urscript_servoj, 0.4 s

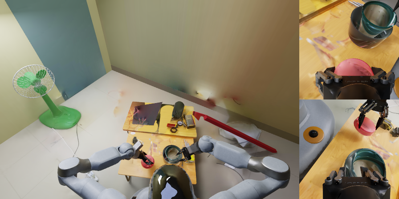R joints 32 26 -88 111 26 -5 -44, 395 -126 146, 5 51 -86, 90 34 26, 39. L joints -12 -30 75 -110 -79 37 6, 415 89 80, 16 -51 -84, -81 -56 19, 97. Camera -128 44 1321, 70 3 -72, 2 -100 -3
servoj([0.5505, 0.4540, -1.5408, 1.9380, 0.4506, -0.0950, -0.7741]) # right
rq_move(157) # right
servoj([-0.2061, -0.5269, 1.3083, -1.9160, -1.3847, 0.6430, 0.1090]) # left
rq_move(13) # left

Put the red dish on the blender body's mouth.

servoj([0.3844, 0.3695, -1.4559, 1.8388, 0.6751, 0.1689, -0.7273]) # right
rq_move(156) # right
servoj([-0.1690, -0.4937, 1.3071, -1.7690, -1.7353, 0.4635, 0.3029]) # left
rq_move(117) # left
